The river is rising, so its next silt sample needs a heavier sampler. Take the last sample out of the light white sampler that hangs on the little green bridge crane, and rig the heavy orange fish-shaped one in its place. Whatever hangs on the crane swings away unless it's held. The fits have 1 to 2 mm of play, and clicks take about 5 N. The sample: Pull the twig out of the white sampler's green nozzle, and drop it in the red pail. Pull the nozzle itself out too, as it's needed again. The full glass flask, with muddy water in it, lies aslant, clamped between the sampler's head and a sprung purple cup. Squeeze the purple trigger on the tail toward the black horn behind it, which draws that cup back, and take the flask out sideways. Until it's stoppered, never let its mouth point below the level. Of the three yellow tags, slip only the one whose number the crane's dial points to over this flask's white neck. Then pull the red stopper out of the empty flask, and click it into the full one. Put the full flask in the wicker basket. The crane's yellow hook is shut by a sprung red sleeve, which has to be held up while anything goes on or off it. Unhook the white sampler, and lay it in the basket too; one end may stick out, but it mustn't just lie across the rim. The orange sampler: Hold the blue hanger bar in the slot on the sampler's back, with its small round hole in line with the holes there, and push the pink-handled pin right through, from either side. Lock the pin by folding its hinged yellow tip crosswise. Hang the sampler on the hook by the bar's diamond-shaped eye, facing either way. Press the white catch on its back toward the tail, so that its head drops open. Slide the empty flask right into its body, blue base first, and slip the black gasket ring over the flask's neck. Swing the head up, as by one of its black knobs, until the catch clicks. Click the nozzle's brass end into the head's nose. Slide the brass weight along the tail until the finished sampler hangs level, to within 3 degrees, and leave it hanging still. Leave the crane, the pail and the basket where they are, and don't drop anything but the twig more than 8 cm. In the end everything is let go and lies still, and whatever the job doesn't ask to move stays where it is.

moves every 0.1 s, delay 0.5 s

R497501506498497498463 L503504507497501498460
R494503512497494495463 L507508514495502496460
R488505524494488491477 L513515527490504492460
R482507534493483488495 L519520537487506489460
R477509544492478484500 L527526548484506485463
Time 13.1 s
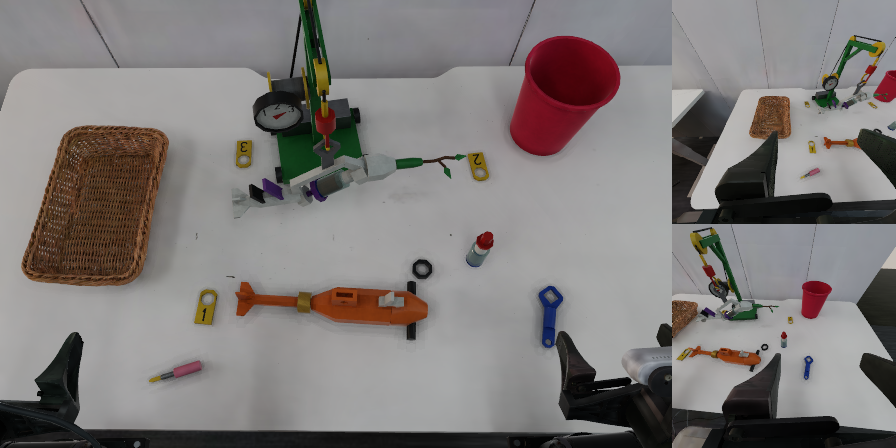C564 R573639287496552585600499506100 L423629286505542591600499495099

R475511549491474482500 L531530554483506483480
R475512553492472482500 L535531557483504483494
R475510555493472482500 L536530557484504483500
R475509557495470482500 L538530557485501485500
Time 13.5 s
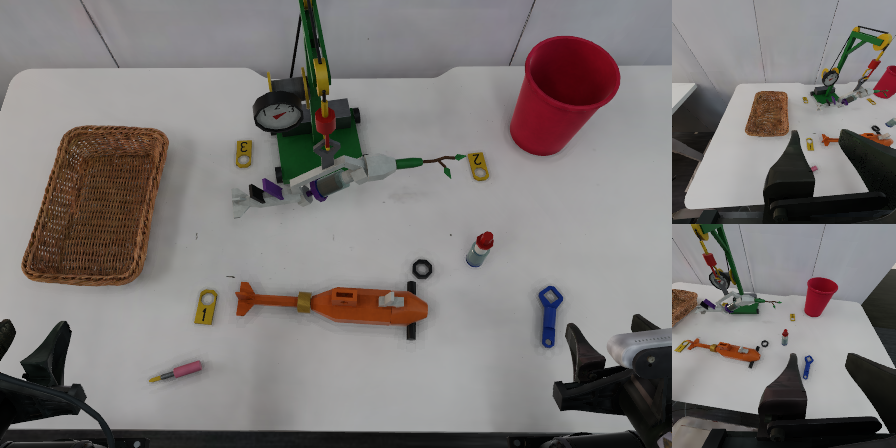C564 R571641291493557582599493513063 L425632291508549587600495493044

R476509559496470483500 L539529556487500486500
R476513559497469484500 L540528557488497487500
R476515559497469484500 L541529556488496488500
R476518560497468485500 L541531555489495490500
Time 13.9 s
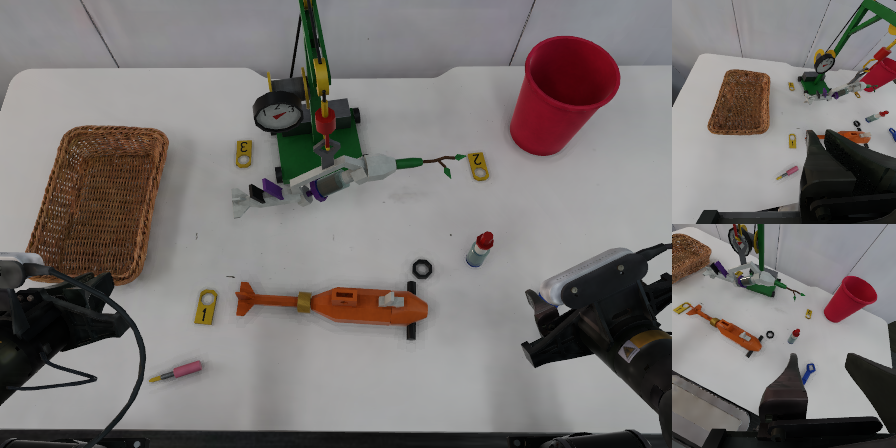C564 R563646306483570569588479543062 L435643308523565573597477489015

R477521560497468486500 L541532553490495491500
R477521559498467487500 L537528548492495492500
R477524556498466488500 L534525542493495493500
R479523548498469489500 L526519531495496495500
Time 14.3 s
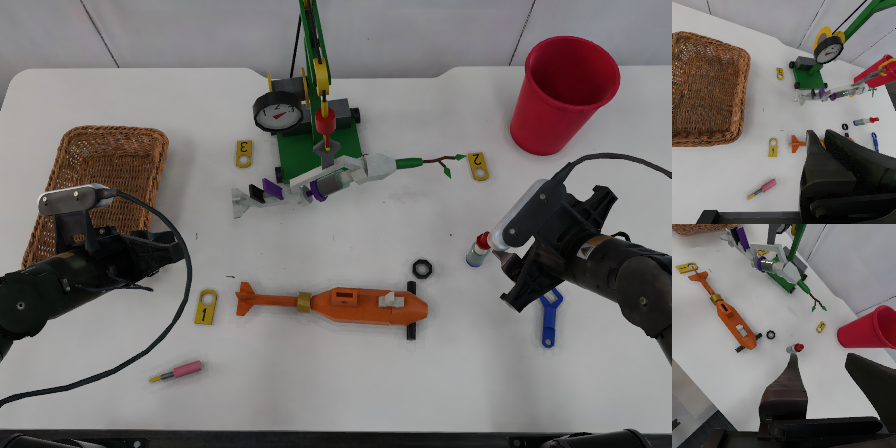C564 R555651324476580555563470572062 L447656325534574559592461496015

R481522542498472491500 L520514523496497496500
R485517531499479493500 L511507513498498497500
R489513522499484495500 L506502508
R493508511499490498500 L504499504
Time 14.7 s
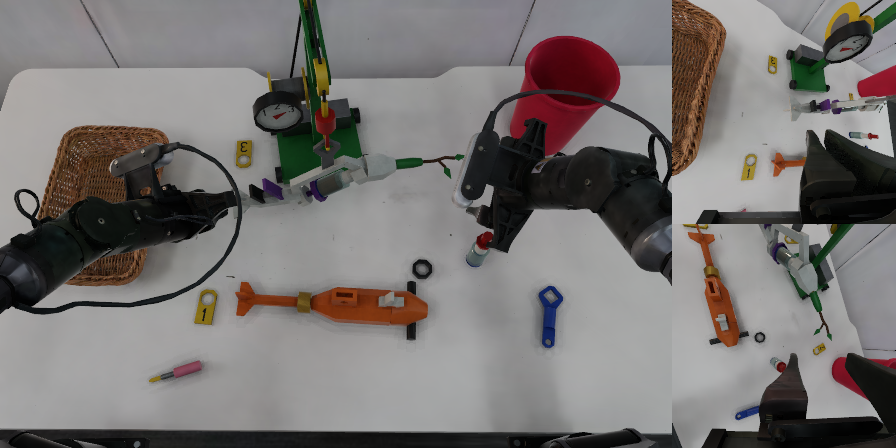C564 R548658344471586542528465590062 L460668342538578550588453506015

R496504504499494499500 L503499503
R498502500499497500500 L503499503
R498501499 L502499502
R498501499 L502499502
